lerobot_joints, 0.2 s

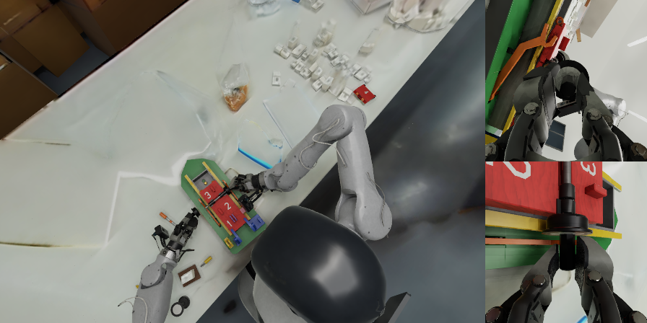R joints 29 -51 -70 -121 -49 36 1, 400 -95 84, 60 62 -51, 70 -10 70, 16. L joints 6 -34 29 -91 -94 -20 -36, 429 114 121, 32 -92 -23, 44 -7 89, 16. Camera 209 44 1186, 20 -22 -95, -74 -68 0
{"right_j1.pos": 28.5, "right_j2.pos": -51.3, "right_j3.pos": -70.2, "right_j4.pos": -121.1, "right_j5.pos": -48.9, "right_j6.pos": 36.3, "right_j7.pos": 1.0, "right_grip.pos": 13, "left_j1.pos": 5.7, "left_j2.pos": -34.0, "left_j3.pos": 29.4, "left_j4.pos": -90.8, "left_j5.pos": -93.8, "left_j6.pos": -19.8, "left_j7.pos": -35.5, "left_grip.pos": 13}

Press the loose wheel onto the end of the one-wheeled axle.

{"right_j1.pos": 28.5, "right_j2.pos": -51.3, "right_j3.pos": -70.2, "right_j4.pos": -121.1, "right_j5.pos": -48.9, "right_j6.pos": 36.3, "right_j7.pos": 1.0, "right_grip.pos": 0, "left_j1.pos": 9.5, "left_j2.pos": -38.3, "left_j3.pos": 29.8, "left_j4.pos": -87.0, "left_j5.pos": -93.9, "left_j6.pos": -22.6, "left_j7.pos": -34.9, "left_grip.pos": 0}
